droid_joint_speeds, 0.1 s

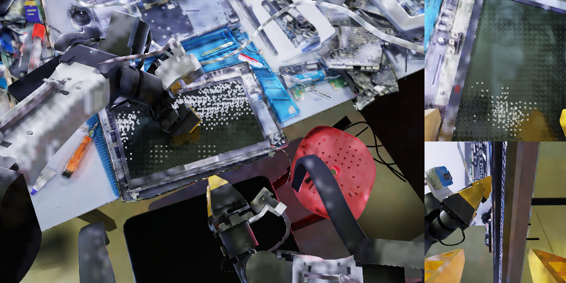R joints 72 146 63 79 59 92, 283 22 22, 97 23 -4, -3 -2 -100, 52. L joints -27 145 119 -37 38 34, 468 50 38, 4 -71 -71, -95 -26 20, 94. Camera 157 109 591, 35 -16 -92, -19 -98 10

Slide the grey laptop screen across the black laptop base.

[0.00, 0.00, 0.00, 0.00, 0.00, 0.00, 0.45, -0.07, -0.25, -0.48, 0.35, -0.12, -0.07, 0.00]
